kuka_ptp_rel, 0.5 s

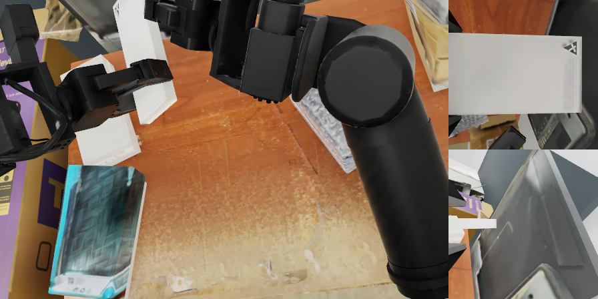R joints -15 -10 4 -114 -89 58 -36, 509 -34 238, 67 64 -37, 22 -65 -73, 42. L joints -44 48 -57 -114 129 21 45, 447 21 168, 39 -61 -69, -3 -76 65, 84. Camera 106 -225 739, 36 25 -90, -8 -95 -29

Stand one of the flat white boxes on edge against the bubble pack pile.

R: PTP_REL {A1 -0.14, A2 -2.08, A3 1.72, A4 0.03, A5 -1.22, A6 -2.47, A7 0.04}
R: GRIP(40.5)
L: PTP_REL {A1 -0.35, A2 0.08, A3 -0.39, A4 -0.12, A5 0.10, A6 -0.26, A7 0.13}
L: GRIP(69.4)
